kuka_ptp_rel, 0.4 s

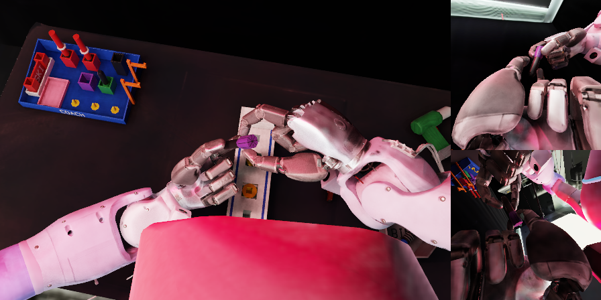R joints 109 -47 -41 113 -56 -41 20, 373 31 271, -7 89 -44, -91 -24 -34, 17, tips -49 -75 197, -46 -101 197, -28 -75 101, -8 -76 93, 11 -84 84. L joints 33 -46 20 98 14 28 18, 379 53 242, 18 -45 87, 42 -77 -49, 30, tips -49 76 195, -47 114 194, -28 79 96, -7 80 91, 13 87 82. Camera 172 37 790, 34 4 -94, 13 -99 0

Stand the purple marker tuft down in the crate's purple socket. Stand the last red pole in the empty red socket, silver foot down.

R: GRIP(0.0)
L: PTP_REL {A1 0.04, A2 0.10, A3 0.09, A4 -0.05, A5 0.11, A6 -0.05, A7 0.02}
L: GRIP(0.0)
L: SET_thumb({thumb_x 4.3, thumb_y 8.9, thumb_z -3.7})
L: SET_index({index_x 3.3, index_y -9.4, index_z -3.6})
